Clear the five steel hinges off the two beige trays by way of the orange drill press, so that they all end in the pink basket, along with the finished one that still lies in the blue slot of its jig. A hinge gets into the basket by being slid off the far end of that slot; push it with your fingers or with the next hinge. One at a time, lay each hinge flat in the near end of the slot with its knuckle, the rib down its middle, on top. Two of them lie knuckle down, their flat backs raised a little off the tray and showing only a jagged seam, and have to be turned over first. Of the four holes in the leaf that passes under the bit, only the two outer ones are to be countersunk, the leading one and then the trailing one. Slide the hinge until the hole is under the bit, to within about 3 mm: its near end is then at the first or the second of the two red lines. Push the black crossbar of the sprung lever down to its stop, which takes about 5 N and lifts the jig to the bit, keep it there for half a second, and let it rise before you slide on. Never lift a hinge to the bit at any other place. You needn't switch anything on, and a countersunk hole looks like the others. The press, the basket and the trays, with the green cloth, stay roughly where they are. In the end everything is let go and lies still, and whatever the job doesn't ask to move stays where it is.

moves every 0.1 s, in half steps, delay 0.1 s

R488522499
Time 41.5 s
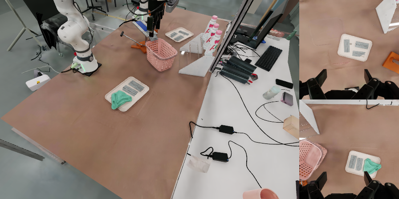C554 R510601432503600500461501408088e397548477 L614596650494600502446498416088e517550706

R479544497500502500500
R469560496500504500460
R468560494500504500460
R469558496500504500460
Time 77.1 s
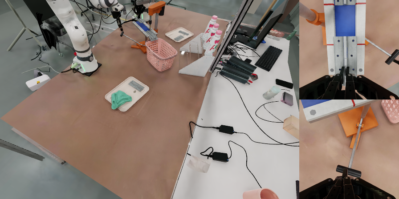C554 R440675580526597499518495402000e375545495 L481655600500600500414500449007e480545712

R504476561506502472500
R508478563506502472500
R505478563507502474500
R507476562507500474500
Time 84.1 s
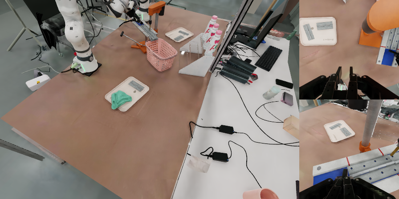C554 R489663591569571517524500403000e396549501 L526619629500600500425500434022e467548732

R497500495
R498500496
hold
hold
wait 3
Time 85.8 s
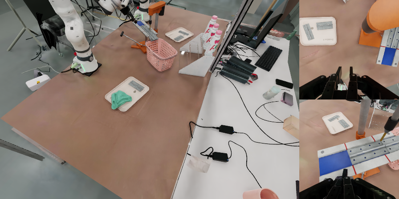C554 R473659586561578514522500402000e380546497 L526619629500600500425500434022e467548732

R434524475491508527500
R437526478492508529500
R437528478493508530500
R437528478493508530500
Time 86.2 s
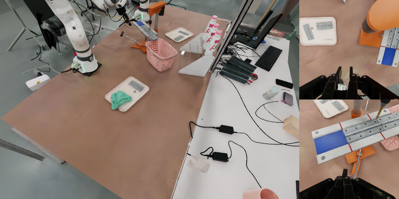C554 R460664581546589506516499401000e374545495 L526619629500600500425500434022e467548732

R436528481493508530500
R436528481493508530500
R444538486494506523500
R447546493496504518500
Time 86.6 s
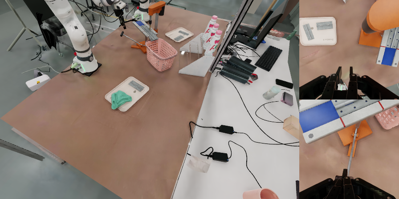C554 R447670576526596499510496401000e374545494 L526619629500600500425500434022e467548732

R458556501497500508500
R465558506
R474560506
R478564505
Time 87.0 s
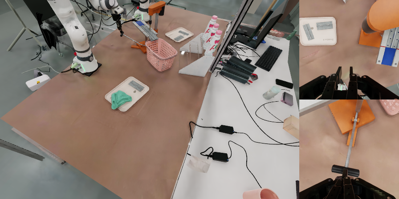C554 R438681576521598497509495401000e378546497 L526619629500600500425500434022e467548732

R484560504
R490552503
R499532503
R501520502
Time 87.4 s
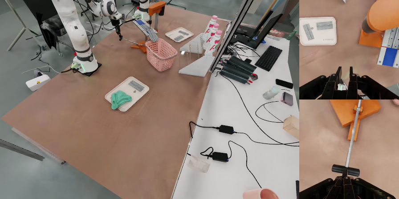C554 R435692577521598497509495401000e385547502 L526619629500600500425500434022e467548732

R503514501
R500516500
R500512500
R502508499
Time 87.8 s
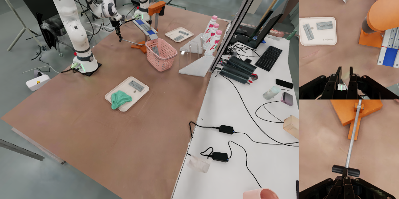C554 R435694577522598497509495401000e387547503 L526619629500600500425500434022e467548732

R502508499
R502506499
R502506499
R502506499
R504496500
R506486499
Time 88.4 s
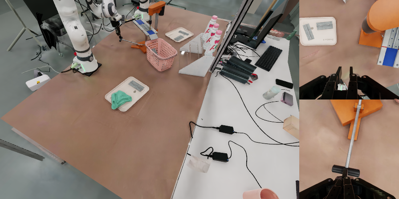C554 R435694577522598498509495401000e386547503 L526619629500600500425500434022e467548732

R514446497
R518414495
R530402502501500493500
R536418509502498486500
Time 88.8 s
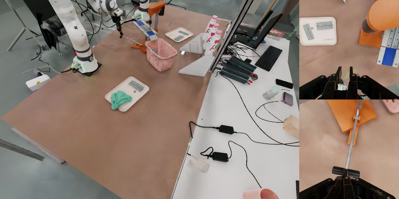C554 R439681577523597498509496400000e378546498 L526619629500600500425500434022e467548732

R524464508500498491500
R509492500
R498506501
R499504503
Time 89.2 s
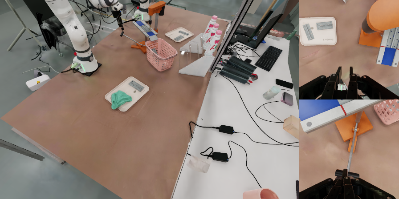C554 R443673577528596498509496401000e373545494 L526619629500600500425500434022e467548732

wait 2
R525482514503498485500
R551462526506496468500
R561454527509496460500
R556458523508496462500
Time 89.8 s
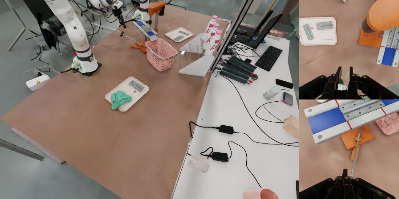C554 R450668581542591502511498401000e372545495 L526619629500600500425500434022e467548732

R559460524506496463500
R560462526507496465500
R561476532506498472500
R564488533503498480500
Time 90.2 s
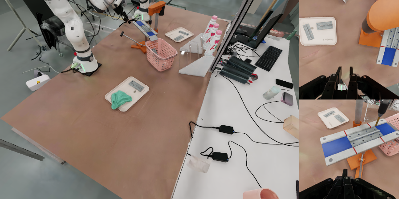C554 R462660586563577508514499401000e372546497 L526619629500600500425500434022e467548732

R563492535503498485500
R560500534502500490500
R559512533
R558516535
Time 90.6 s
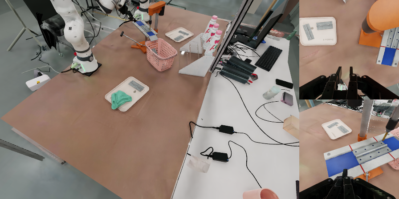C554 R474659593570571510514500401000e385547501 L526619629500600500425500434022e467548732

R558512526
R554512513
R538508490
R525506474
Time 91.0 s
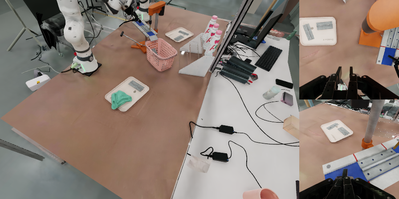C554 R486662597570571510514500401000e398550503 L526619629500600500425500434022e467548732

R516500461
R518498460
R524500454
R528500450
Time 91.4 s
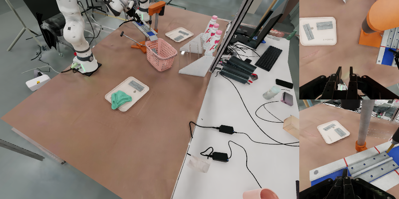C554 R490663590570571510514500401000e398549501 L526619629500600500425500434022e467548732

R530500444500510500500
R530498444500520500500
R527498451500530500500
R522498455500534500500
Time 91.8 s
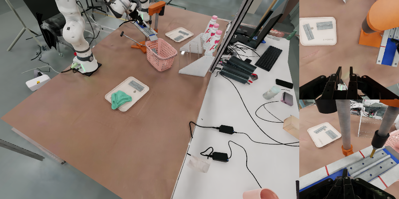C554 R497663578570571503504500400000e397549500 L526619629500600500425500434022e467548732

R513498473499522498500
R509502482498510501500
R511502478500506500500
R516500474500506500500
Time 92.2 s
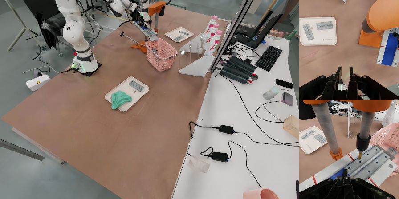C554 R500663572570571493490500401000e398549500 L526619629500600500425500434022e467548732

R511500481500504500500
R506500486
R506500486
R505500484
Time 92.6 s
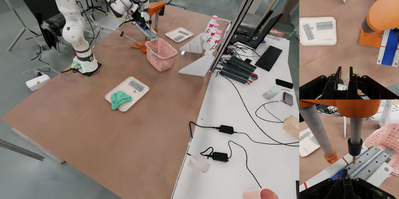C554 R502663569570571491487501401000e398549499 L526619629500600500425500434022e467548732

R506498486
R505498488
R504498489
R501500493
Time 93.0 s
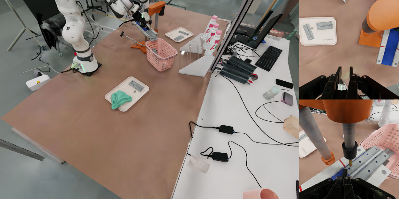C554 R504663567570571491487501401000e398549499 L526619629500600500425500434022e467548732

R500500496
hold
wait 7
R479484497 L514506484488498508500
R459470494501502502500 L528510466478494518500
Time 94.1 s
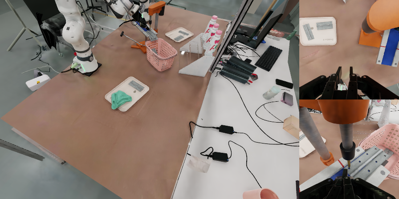C554 R504663566570571491487500401000e396548498 L526619628499600498425498434022e467548732

R436472501501504506500 L540516459472492523500
R429488509503506510500 L536518457472494523500
R427504515505508513500 L531514455471494522500
R431500510505508513500 L532514457471492522500
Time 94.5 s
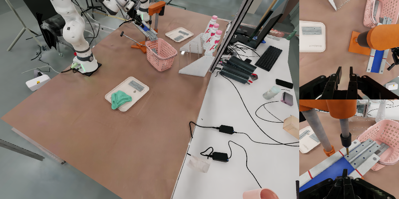C554 R491659567567574491484502401000e384546498 L534622620485596478431474433022e473546730

R429504511505510515500 L535514455471492522500
R428508512508510516500 L534516456469494523500
R430518513508512521500 L534516456469494523500
R432520512509512522500 L534514456471494522500
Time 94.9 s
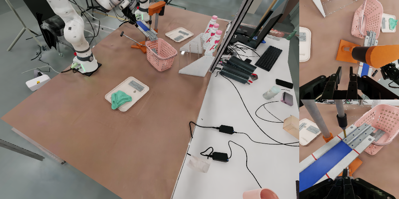C554 R477660570557581491476505403000e376546498 L541624611472585456441449438022e481545727

R434524511509514522500 L533512454472494523500
R432524512509514522500 L534512451472494523500
R431524510510512524500 L536512452469494523500
R433520514510512524500 L534512451471492522500
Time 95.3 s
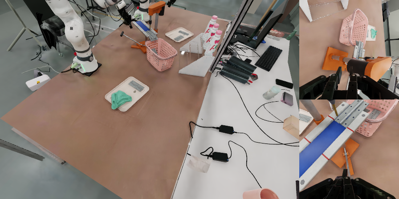C554 R463665572543590492466508406000e373546497 L548627602462568438455427448022e491544721

R434522511512514523500 L531510451471492522500
R430524513509514522500 L529510452471494522500
R434530511508510521500 L531510451469494523500
R440534510508510516500 L531512451469494523500
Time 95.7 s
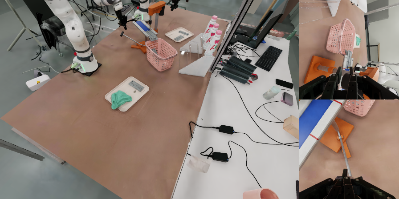C554 R449670575527596495455508411000e372545496 L555629593457546423471412463022e501545713

R451546509505506511500 L527510448469494523500
R462556508 L524510445471494522500
R471564508 L514508444471492522500
R477566507 L505504444470492520500
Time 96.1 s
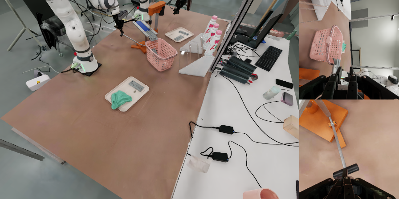C554 R439680576520598497451508413000e375546497 L560631582456521413488402483022e513549703

R482560505 L493502452479496515500
R488556504 L493502459486498512500
R496536502 L494496471490498507500
R498524501 L494500479491498505500
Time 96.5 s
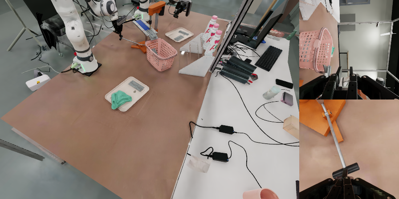C554 R435691577521598497452508413000e383547502 L559632573458503409499400497022e519553696

R500512500 L495504489
R498510501 L499502494
R500510500
R500510500
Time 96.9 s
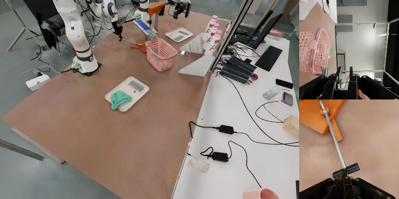C554 R435693577521598497452508413000e387547503 L559632571459500409500400500022e520554695

R500510500
R500510500
R500508500
R500508500
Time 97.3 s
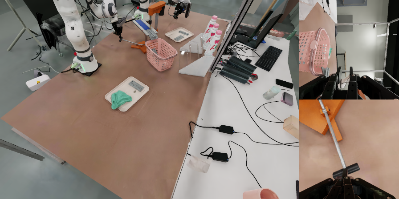C554 R435694577521598497452508413000e387547503 L559632571459500409500400500022e520554695

R500506500
R500506500
R500506500
R500506500
R503496501
R504486500
R511458499
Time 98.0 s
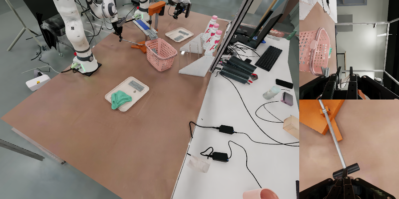C554 R435693577521598498451508413000e386547502 L559632571459500409500400500022e520554695

R513436495
R512432496
R501466497
R501480497
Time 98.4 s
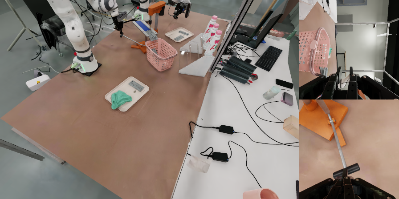C554 R438681576522598497451509413000e375546498 L559632571459500409500400500022e520554695

R504478495497500504500
R506466495
R503470496497500504500
R499480498
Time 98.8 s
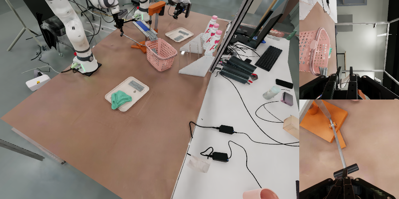C554 R440676576521598496451507413000e371546496 L559632571459500409500400500022e520554695

R501484497
R500486500
R498486501497500504500
R500486500
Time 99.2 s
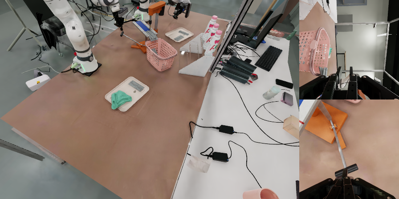C554 R441673575520598496451506413000e369546495 L559632571458500409500400500022e520554695

R501484502
R500490500
R497496499
R496500502
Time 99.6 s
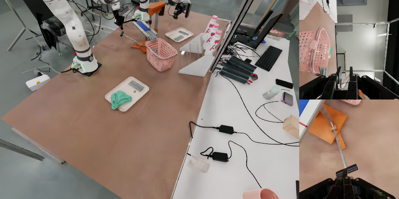C554 R441670575519598495451505413000e369546494 L559632571458500409500400500022e520554695

R496502502
R496502502
hold
R514480484496500505540
R528460468492502506540
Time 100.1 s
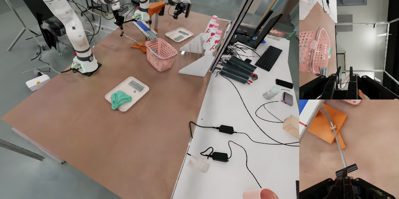C554 R441670574518598494451504413002e368546494 L559632571458500409500400500022e520554695

R531456468492502506540
R528472468494500505540
R533484459492500506540
R548484444492502506535
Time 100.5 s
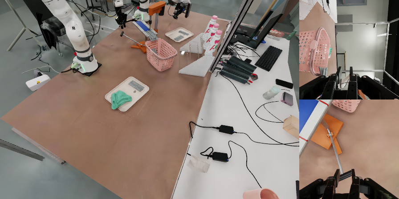C554 R447663567513598489450497413037e368545493 L559632571458500409500400500022e520554695

R549482446492502506526
R542490450492502506516
R543494447492502506506
R543494444492502506500
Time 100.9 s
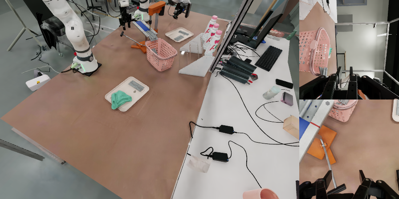C554 R457661556508598483449490415068e371545493 L559632571458500409500400500022e520554695

R542496445494502505500
R540496446494500505500
R538498443494500505500
R538498443494502505500
